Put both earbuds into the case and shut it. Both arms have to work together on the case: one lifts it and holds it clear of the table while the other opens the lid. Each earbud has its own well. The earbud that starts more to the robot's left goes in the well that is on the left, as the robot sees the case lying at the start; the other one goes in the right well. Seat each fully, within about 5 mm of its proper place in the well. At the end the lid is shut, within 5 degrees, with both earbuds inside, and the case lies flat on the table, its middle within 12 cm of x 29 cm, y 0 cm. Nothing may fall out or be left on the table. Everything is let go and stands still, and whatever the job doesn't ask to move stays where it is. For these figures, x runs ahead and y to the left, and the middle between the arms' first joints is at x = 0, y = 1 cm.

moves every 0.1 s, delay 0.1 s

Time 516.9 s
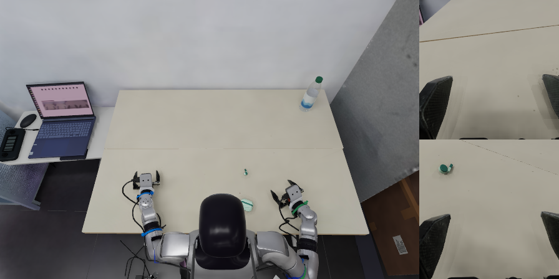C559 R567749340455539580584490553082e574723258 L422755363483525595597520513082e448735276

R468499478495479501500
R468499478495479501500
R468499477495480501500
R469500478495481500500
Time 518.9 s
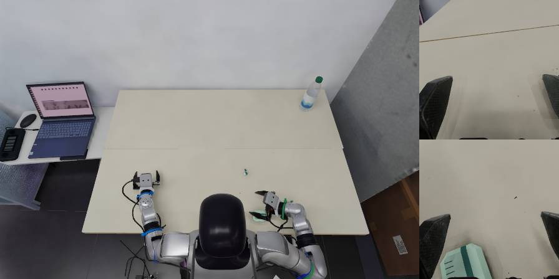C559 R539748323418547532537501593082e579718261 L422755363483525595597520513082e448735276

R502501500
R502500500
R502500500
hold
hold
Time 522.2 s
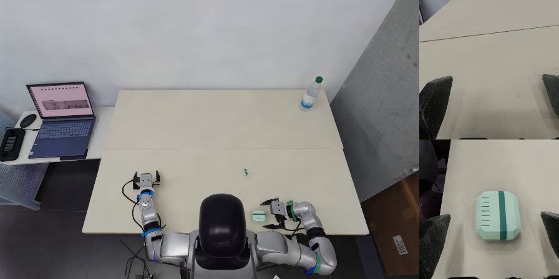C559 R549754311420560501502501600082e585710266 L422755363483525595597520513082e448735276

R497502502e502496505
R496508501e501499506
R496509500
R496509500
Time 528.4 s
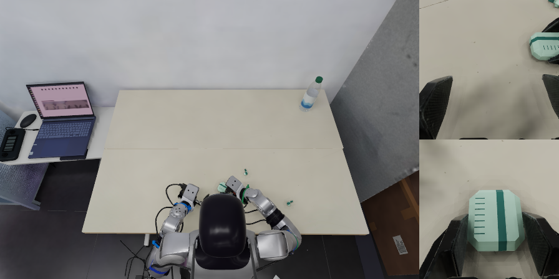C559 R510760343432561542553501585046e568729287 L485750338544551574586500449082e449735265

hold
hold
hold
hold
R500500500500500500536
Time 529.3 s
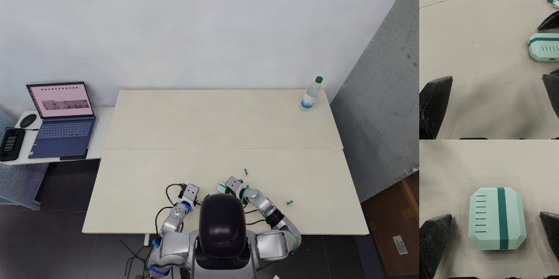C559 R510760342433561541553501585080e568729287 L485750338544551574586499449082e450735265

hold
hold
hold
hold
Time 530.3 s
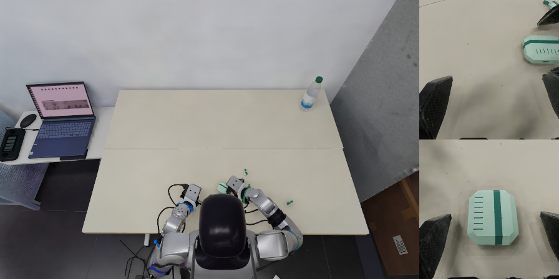C559 R513755342433561541552499585080e571727287 L490750338545551573586498449082e452736267

R520472494499494501500 L528499500498500503500
R522472495500491503500 L527501498498500503500
R526473495500488503500 L527502498498500504500
R529474497500488503500 L529500499499500503500
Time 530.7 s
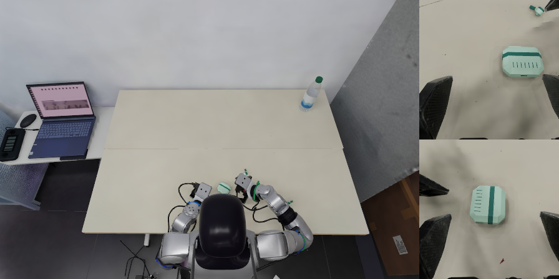C559 R521746339428561533542501591080e577720286 L500748338544553572586498449082e460739272

R525476500501489503500 L521502499498500503500
R522480500501491503500 L512504499498500503500e506501508
R520483501501492502500 L508503499e501500507
R517486501500494502500 L509502498
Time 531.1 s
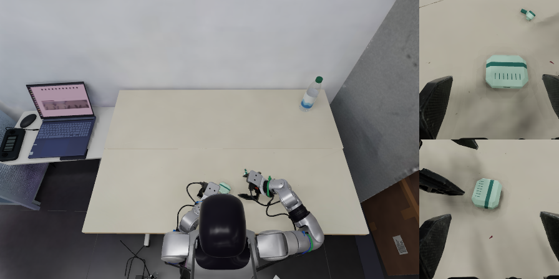C559 R529739338423559523530501596080e582714285 L505749338541555573587501450082e465740275

R514488501500495502500 L509501499
R510490502501497502500 L507499500
R509491503 L505499500
R509492503501499501500 L503499500
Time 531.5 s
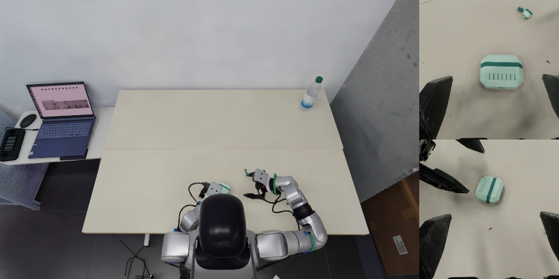C559 R532737338421558518524502597080e583711285 L507749338541556572587501450082e465740276

R510492502501498501500 L503500500
R510492502500498501500 L503500500
R510491503501498501500 L503500500
R507493503 L502499500e495499504
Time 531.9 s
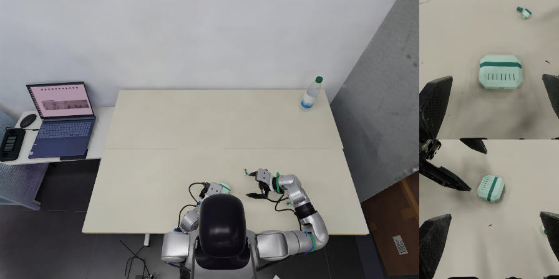C559 R535735337420558515520502598080e584711285 L507749338542556572586501450082e465740276

R505495503 Le495499504
R503496503 L502499500
R503496503
R503496503
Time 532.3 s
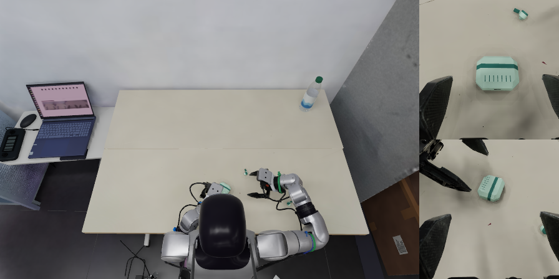C559 R535735337420558515519502598080e584710285 L508749338543555572586500449082e464740277

R503496503
R503497503
R502499502
hold
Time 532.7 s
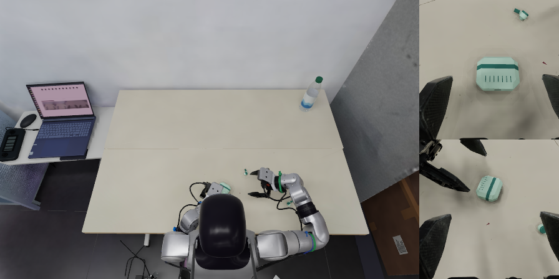C559 R536734338420557516520501598080e584710285 L508749338542555572586500449082e464740277

hold
hold
L501502501
L502505501
L504509503
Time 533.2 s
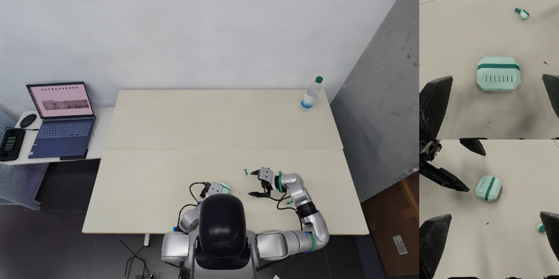C559 R536734338420557516521501598080e584710285 L508750338542555572586500449082e464740277

L505512505
L504515507
L504514506500501500500
L504510505
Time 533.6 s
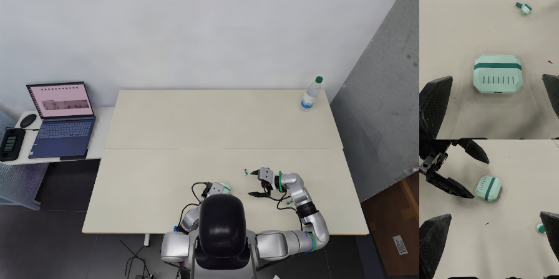C559 R536734338420557516520501598080e584710285 L509755340543556571586500448082e462739277

L503508504
L503507504
L502507504
L502506504
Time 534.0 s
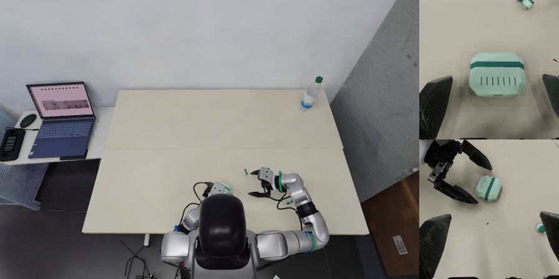C559 R536734338420557516520501598080e584710285 L510757341543556571585499448082e462739278

L502505504
L502505504
L502503503
L501501502
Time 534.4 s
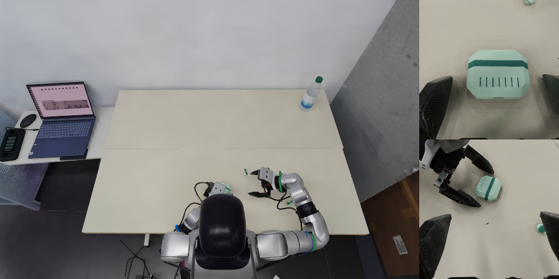C559 R536734338420557516520501598080e584710285 L511760342543556571586500448082e462739278

L500499502
L500498501
L500498501
L500498501
L500498501
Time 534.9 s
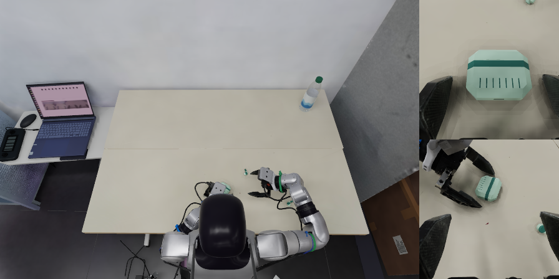C559 R536734338420557516520501598080e584710285 L511760342543556571586500448082e462739278

hold
hold
hold
hold
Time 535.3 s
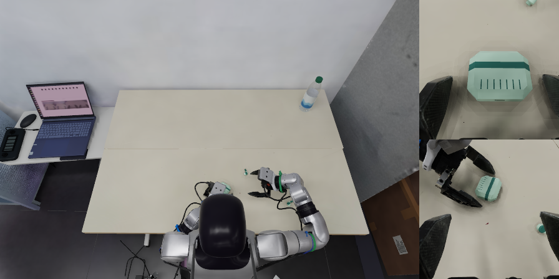C559 R536734338420557516520501598080e584710285 L511759342543556571586500448082e462739278

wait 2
L500500500500500500460
L500500500500500500460
L500500500500500500470
L500500500500500500485
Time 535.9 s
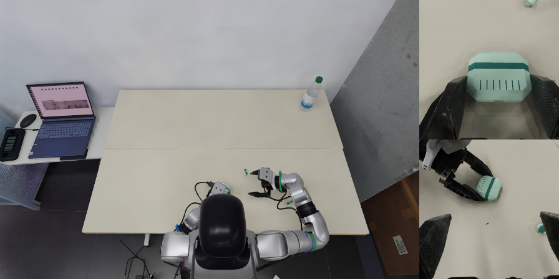C559 R536734338420557516520501598080e584710285 L511759342543556571586500448054e462739278

L500500500500500500485
L500500500500500500485
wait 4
R494497498500498499485 L500495500
R488495497500495498485 L500490500
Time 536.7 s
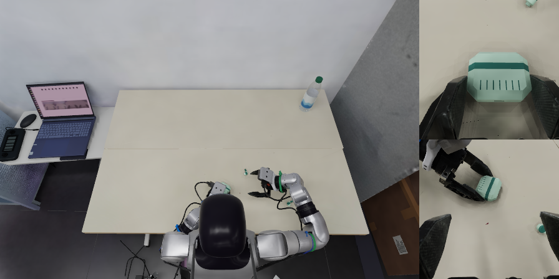C559 R535733338420557516520501598074e584709286 L511759342543556571585500448054e462739278

R476491493499490496492 L498483498500504499490
R468489490498486495500 L496480496500507499490
R473492489497489495500 L497484496500507499490
R472494488497489495500 L496485494500509498490
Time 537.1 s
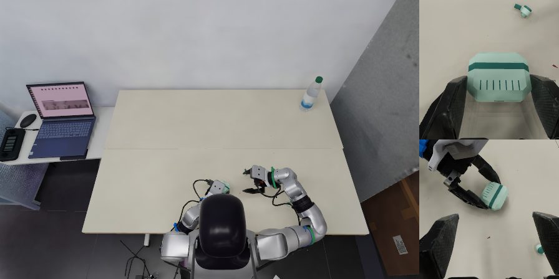C559 R526728337421561506506498600066e582707293 L510753342547555569582501443053e460739281

R468493487497487495500 L494485493500512498490
R469492489497487496500 L494485494501512497490
R469497488496489495500 L494483492501515496490
R467498489497491495500 L492480491501518496490
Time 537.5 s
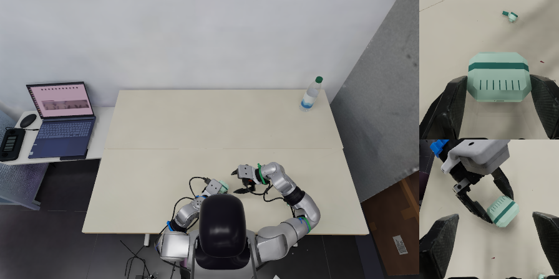C559 R515724334424565494491499600066e577706302 L508748339558553561573500431053e453736283

R471500491498494496500 L491476491502520496490
R481504494498498497500 L492474491502520495490
R491505497 L491474491502520495490
R496502498 L490474492502520494490
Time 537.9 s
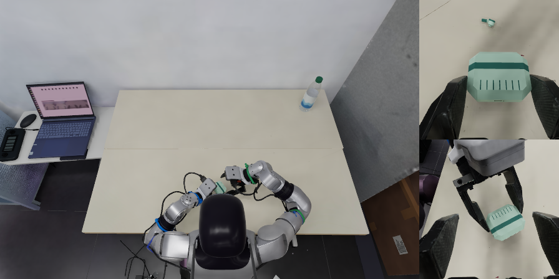C559 R507724332427567489486501599066e573705308 L505741336573550546553500415053e444730285

R498501499 L490475493502519495490
R498500499 L490477496502516495490
L491481498502512496490
L492484499501510496490e488485502
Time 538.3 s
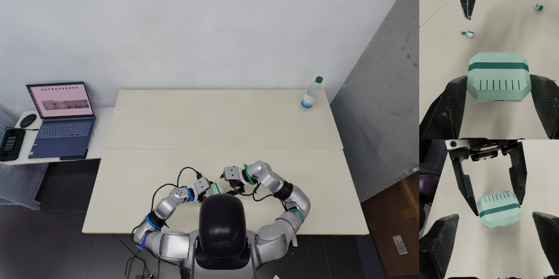C559 R507724331427567489486501599066e572705309 L502734332584546529533499406053e437724287

L492486500501508497490e489486502
L493488501501507498490
L494489500501506497490
L494490502501504498490
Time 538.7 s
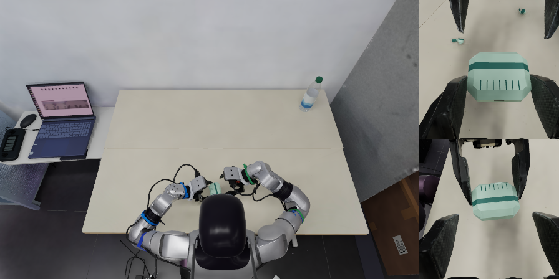C559 R507724331427567489486501599066e572705309 L501731330588544519521499402053e434720287

L493490502502503498490
L493489502502504498490
L494491503502502499490
L495494505
